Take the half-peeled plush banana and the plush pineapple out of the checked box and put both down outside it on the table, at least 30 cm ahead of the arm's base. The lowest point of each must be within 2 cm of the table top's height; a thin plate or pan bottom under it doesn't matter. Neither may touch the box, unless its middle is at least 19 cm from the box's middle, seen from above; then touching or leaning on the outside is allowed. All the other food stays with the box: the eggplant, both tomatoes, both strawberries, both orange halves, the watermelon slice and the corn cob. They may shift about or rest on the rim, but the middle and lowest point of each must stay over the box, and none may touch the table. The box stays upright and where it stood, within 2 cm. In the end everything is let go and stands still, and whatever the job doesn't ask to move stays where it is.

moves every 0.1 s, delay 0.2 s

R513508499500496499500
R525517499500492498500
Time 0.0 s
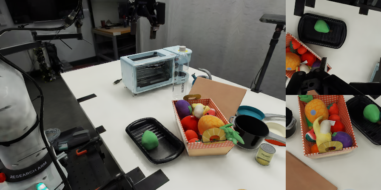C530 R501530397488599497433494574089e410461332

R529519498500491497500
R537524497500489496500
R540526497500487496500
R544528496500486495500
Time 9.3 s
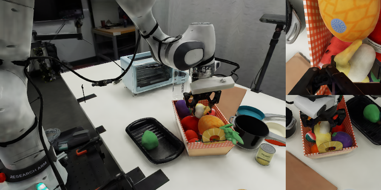C530 R560607393514599499401514504060e460476359

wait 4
R499484500
R500469500
R500448500
R501432499
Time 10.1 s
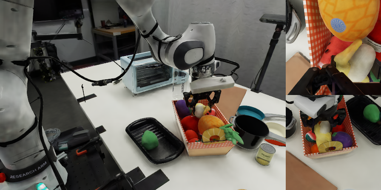C530 R560603393513599499401513504060e458474357

R495426503
R489425506
R478445514
R470465520
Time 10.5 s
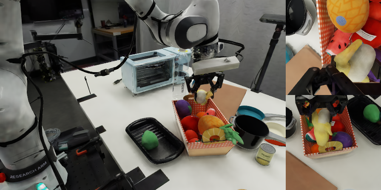C530 R558581395513599501401513504060e450469353

R465482524
R461496525498502499490
R460502524498503499490
R460504523498503498490
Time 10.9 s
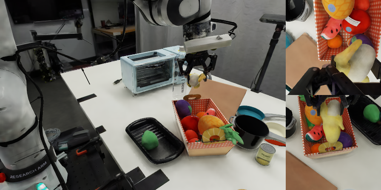C530 R550574403512599502401512502060e443466351

R472503513498502498490
R472502514498502497490
R471502515498503497490
R466503520498503497490
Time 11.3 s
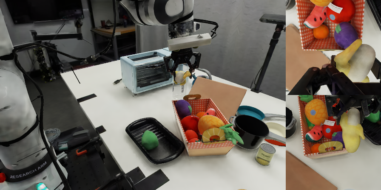C530 R538574411511599501401511503060e438464351

R474502516499502497490
R472502517499502497490
R472502517499502497490
R467503521499502497490
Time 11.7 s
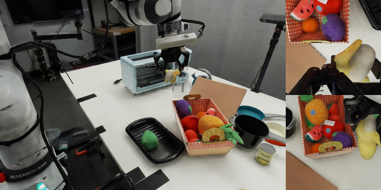C530 R530575417511599500401511503060e435464351

R475502516499502496490
R475507516499502496490
R474512517499503496490
R471517520500503497490
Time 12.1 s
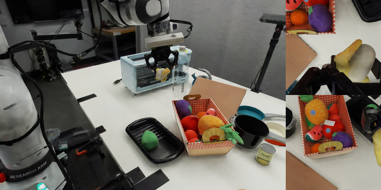C530 R520576424510599499401511503060e432463351

R475527520500502496490
R482537517501502496490
R489545515501502496490
R497552511502502496490
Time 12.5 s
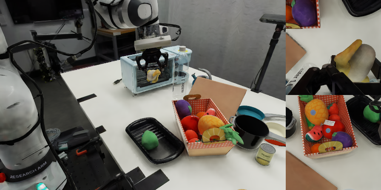C530 R511582429510599498401510504060e433464353

R502556509502501496490
R505557507502501496490
R505543507501501497490
R506539506501501497490
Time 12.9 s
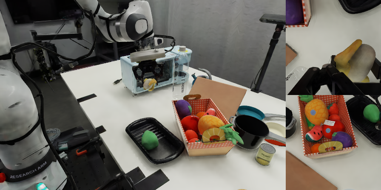C530 R509594430511599498401511504060e436465357

R507535506502501497490
R508534506502501496490
R508533505502501496490
R507530505502501496490
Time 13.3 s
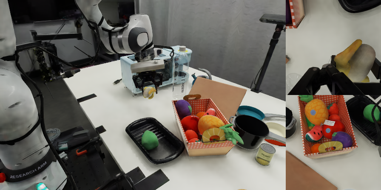C530 R509604431510599498401511504060e441468361

R506522505502501497490
R505518505502501497490
R505516506502501497490
R506515506502501496490
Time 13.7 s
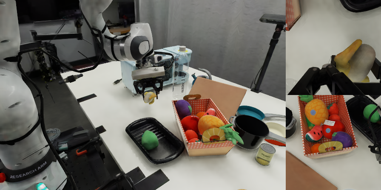C530 R509610430510599498401511504060e444470364

R506516506502501496490
R505517506502501497490
R505518506502501497490
R505515506502501497490
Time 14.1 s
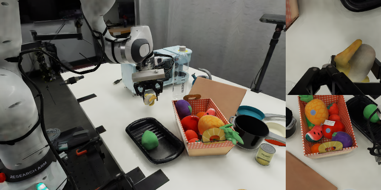C530 R509612430511599498401511504060e446471365

R505512506502501497490
R505509506502501497490
R505507506502501497490
R506506506502501496490
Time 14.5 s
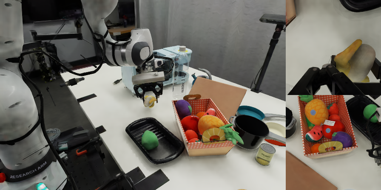C530 R509615430510599498401510505060e447472366

R506506506502501496490
R504506505501500497490
R502505503
R501503502
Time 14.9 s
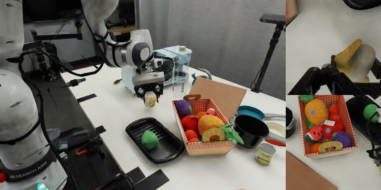C530 R510616431513599499401513505060e447472367

hold
R501499501
R501498501
R501498501
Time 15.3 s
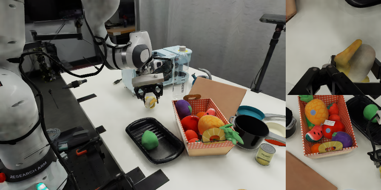C530 R510617432514599499401514505060e448473368

hold
hold
hold
hold
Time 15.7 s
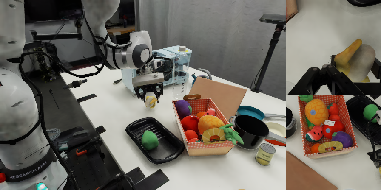C530 R511616432514599499401514505060e448473368

hold
R499500499500500501528
R499500499500500501528
R499500499500500501528
R499500499500500501521
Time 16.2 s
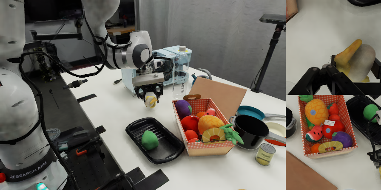C530 R511616432514599499401514505067e448473368

R499500499500500501512
hold
hold
hold
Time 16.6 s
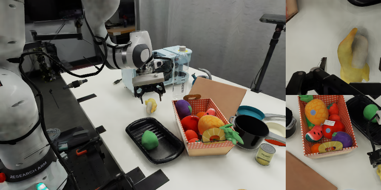C530 R511616432514599499401514505088e448473367

hold
hold
hold
hold
hold
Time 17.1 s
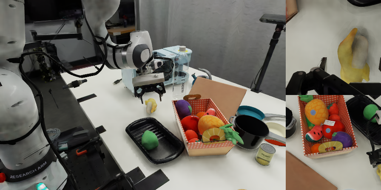C530 R511616432513599500401513505088e448473367

hold
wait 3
R500481500
R500463500
R501441499
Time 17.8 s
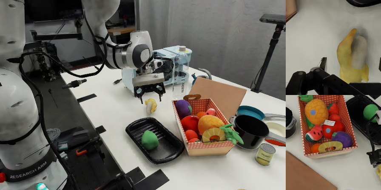C530 R510616432513599499401513505088e447472366

R501425498
R505419491500498498500
R508420484500495497500
R516439473500494497500
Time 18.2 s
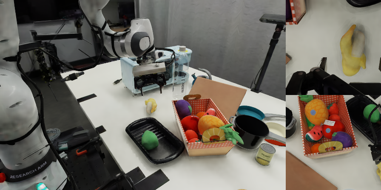C530 R512599433512599499401513505088e441468360

R522458466501493498500
R525474462501494499500
R527489458500494499500
R527498457500494498500
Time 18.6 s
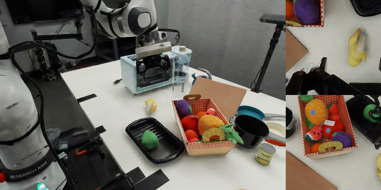C530 R518582425515599500401515498088e433463352

R527503458500494498500
R519503471501496498500
R520503472502496498500
R523503472503495497500
